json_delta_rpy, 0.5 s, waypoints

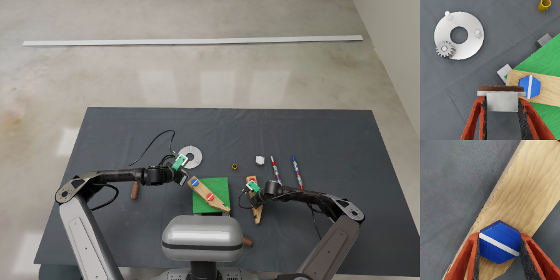R 370 -239 51, 12 10 -99, 60 -80 -1, 32. L 450 113 220, 40 -30 -87, -59 -80 1, 25. Camera 52 -24 1212, 50 1 -87, -1 -100 -2

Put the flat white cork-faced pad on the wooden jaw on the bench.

{"right": {"position": {"x": 0.0, "y": 0.0, "z": 0.2}, "rotation": {"roll": -0.1, "pitch": 0.0, "yaw": 0.0}, "grip": 0.00}, "left": {"position": {"x": -99.3, "y": -157.1, "z": -11.7}, "rotation": {"roll": -0.8, "pitch": 0.3, "yaw": -6.5}, "grip": 0.00}}
